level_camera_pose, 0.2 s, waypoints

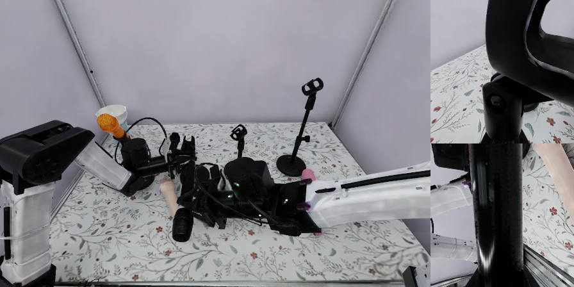R -76 408 261, -89 38 23, 38 92 -6, 35. L -88 472 489, 92 9 38, 38 -1 -92, 16. Camera 579, -1 64 77, 100 1 0
R481602315411538523538592494035 L478618372592509538538499408016

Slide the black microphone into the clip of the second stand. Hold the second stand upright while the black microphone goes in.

R479596317408532523532595496000 L478618372592509538538499408000
